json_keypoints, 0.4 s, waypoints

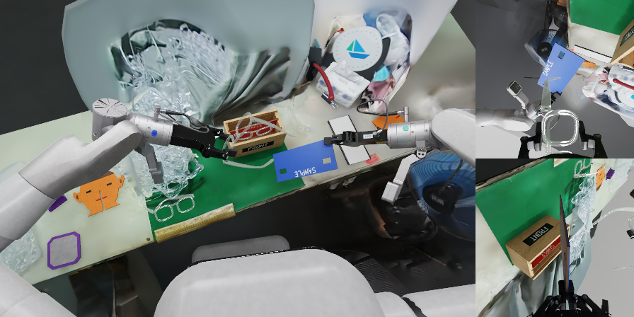R 371 -255 238, 30 77 -57, -11 62 78, 2. L 377 4 285, -14 -90 -40, 91 4 -40, 46. Camera 119 20 844, 37 -5 -93, -15 -99 0
{"right": {"points": [334.8, -346.4, 306.7, 372.0, -261.5, 229.7, 369.6, -247.6, 247.1]}, "left": {"points": [394.1, 112.1, 333.9, 407.4, 4.9, 272.1, 347.1, 2.4, 298.8]}}

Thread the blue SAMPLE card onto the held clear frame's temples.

{"right": {"points": [343.5, -342.6, 314.6, 375.9, -257.4, 236.0, 373.5, -244.7, 251.3]}, "left": {"points": [393.8, 104.5, 325.6, 379.9, -3.7, 274.5, 360.9, -2.3, 280.6]}}
